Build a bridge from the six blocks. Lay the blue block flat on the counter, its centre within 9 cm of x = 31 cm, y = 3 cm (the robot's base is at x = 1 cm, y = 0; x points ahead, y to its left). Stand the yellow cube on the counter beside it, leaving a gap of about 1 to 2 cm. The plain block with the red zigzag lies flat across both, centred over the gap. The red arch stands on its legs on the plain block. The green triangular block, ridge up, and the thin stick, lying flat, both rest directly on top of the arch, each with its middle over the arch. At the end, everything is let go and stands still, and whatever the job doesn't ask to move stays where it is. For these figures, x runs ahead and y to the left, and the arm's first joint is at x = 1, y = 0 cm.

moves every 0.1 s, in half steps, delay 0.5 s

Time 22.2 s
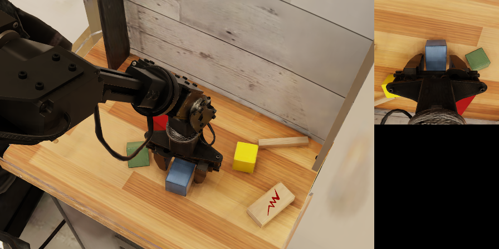C559 R498658329500600500407500536040

R561456509502486498508
R558474503498492500505
R557488500498496500505
R554500502498492500500
R550504502498494502500
R543504498496496501500
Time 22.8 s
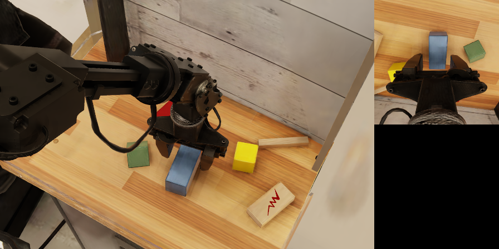C559 R503649332501600502404500530047

R527504496
R517508494498498500500
R517512496
R518514499498498500500
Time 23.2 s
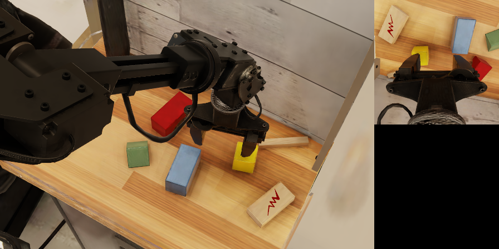C559 R514647334501600502403501525051

R516512498
R514510498498498500500
R512508498
R501504496
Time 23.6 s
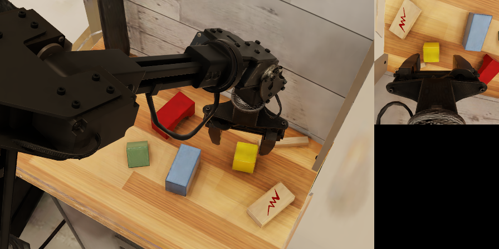C559 R518648334501600502403501523051

R493502493498502502500
R495502493
hold
hold
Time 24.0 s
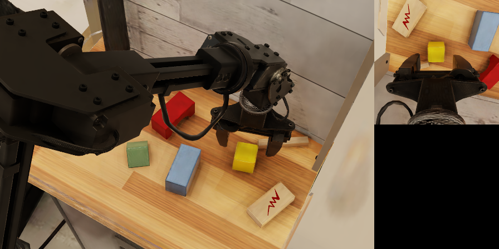C559 R520650335501600502403501522051

hold
hold
R497500495
R498500498
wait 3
R497522491498500502500
R494546483495498503500
R496548487
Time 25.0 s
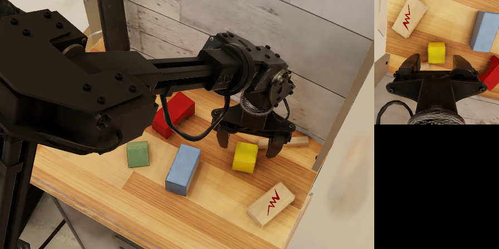C559 R519651334501600501403500522051

R497540493498500502500
R500520498500500500471
R501510496498500500471
R501506496498500502482
R501504496498500502493
R499506496498500502493
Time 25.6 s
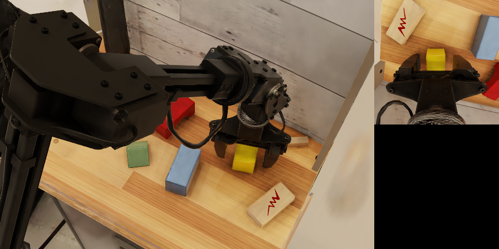C559 R519657333501600501403501523051

R498506498500500500493
R498478498500500500504
R499452496
R474436486498504502490
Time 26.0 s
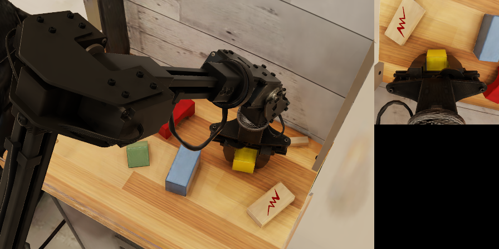C559 R519658333501600501403501523029

R453424477500508500490
R440448467500508498504
R439470464503506496500
R448484470502504498490
R452490469502506498490
R447494466502506498504
R447494466502506498500
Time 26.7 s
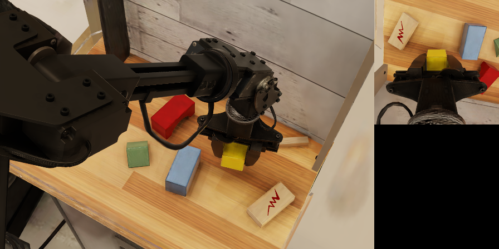C559 R511646328500600500404500528029

R459512474500506498490
R468530481500504500490
R474534484498502502504
R478528487
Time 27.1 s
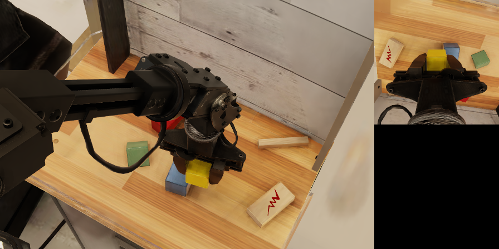C559 R499645319500600499406500534029

R481524491497502504490
R489522494
R496522499500500502504
R496520499
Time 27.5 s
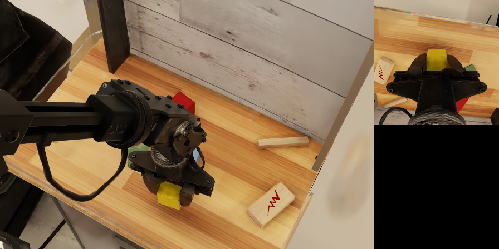C559 R494649316502600500407501537029

R496518499500500502490
R496518499
R496514497498500502504
R500504498500498500500
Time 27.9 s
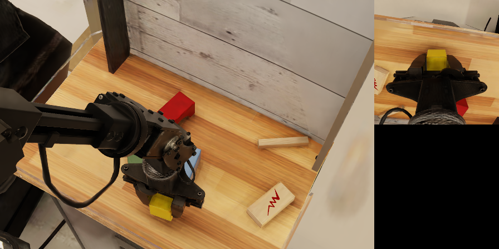C559 R492653315501600500407501537029

R504498501502498498490
R504498501
R502500500500498500504
hold
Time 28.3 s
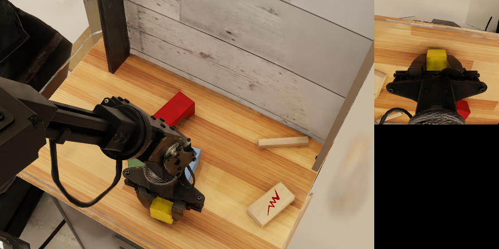C559 R492656315501600499407501537029

R500500500500500500490
R507504505
R512508512502498498504
R509510507
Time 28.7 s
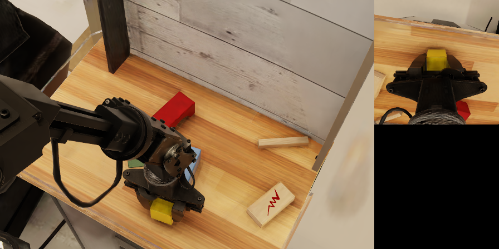C559 R492656315501600500407501536029

R504510503502500500490
R502506502502502500514
R504502503500502500512
R504502503500502500508
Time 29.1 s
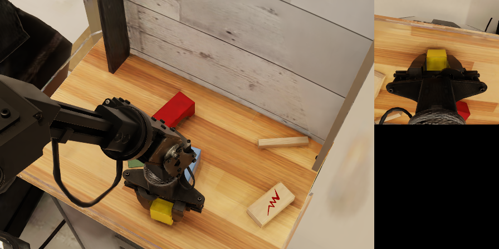C559 R492657315501600499407501536029

hold
hold
hold
R506472503
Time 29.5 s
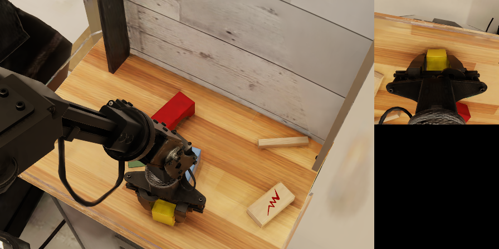C559 R493657315502600500406502535039

R506442503502498498500
R528424504505504497500
R552420506505510495500
R554456502503518496500
R545490497500524500500
R539508494497526504500
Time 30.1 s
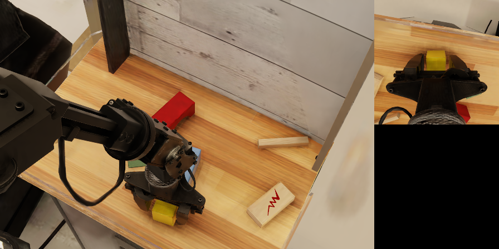C559 R492654315500600499406500535039

R537512493497526504500
R552516494497530504500
R565518496498534502500
R547516495500524502500
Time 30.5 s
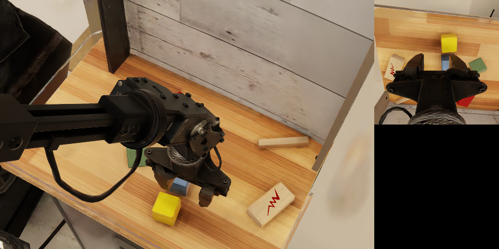C559 R502644316503600502411502545039

R537516493500522502500
R543516496498524502500
R543516496498522502500
R527512494500514502500
